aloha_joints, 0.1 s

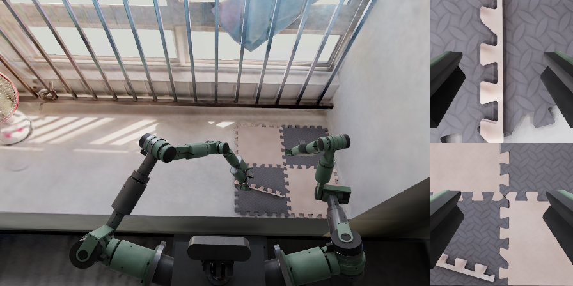R joints 146 -73 -75 -103 19 139 11, 530 -373 207, 37 4 -93, 0 -100 -5, 60. L joints -25 101 59 -65 -17 -38 -96, 416 -153 81, -12 -43 -89, -96 27 0, 59. Camera -107 -1 1380, 51 3 -86, 4 -100 -1
[-0.443, 1.760, 1.029, -1.131, -0.297, -0.667, -1.678, 0.78, 2.549, -1.274, -1.310, -1.794, 0.334, 2.427, 0.188, 0.79]

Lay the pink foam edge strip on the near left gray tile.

[-0.527, 1.673, 0.989, -1.264, -0.248, -0.642, -1.688, 0.80, 2.550, -1.280, -1.314, -1.791, 0.333, 2.422, 0.189, 0.79]
